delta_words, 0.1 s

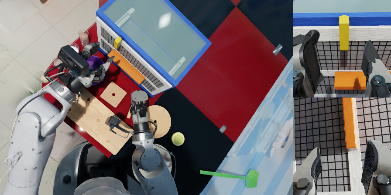R 115 682 89, -16 5 99, 17 -98 8, 45. L -1 544 191, 65 0 76, 76 0 -65, 42. Camera 846, 22 97 11, 97 -22 0

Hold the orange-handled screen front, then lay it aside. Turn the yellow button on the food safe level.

R left 35 up 6 away 29 tipaway 4 ccw 2 tipright 8 close 1 L right 0 tipaway 0 close 1
